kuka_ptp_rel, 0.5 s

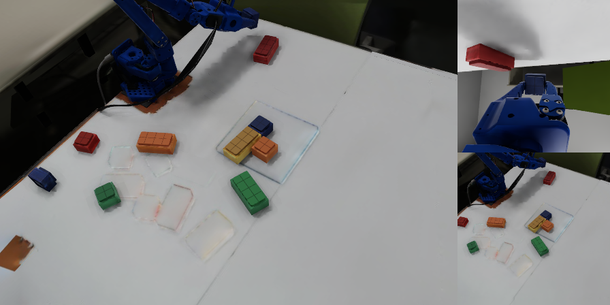R joints -72 -21 74 -20 93, 67 222 52, 27 81 -53, -95 30 -2, 30. Camera 515 -321 536, -44 41 -80, 78 62 -11

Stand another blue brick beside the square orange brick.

PTP_REL {A1 14.84, A2 -4.74, A3 -12.35, A4 31.25, A5 0.30}
GRIP(0.0)
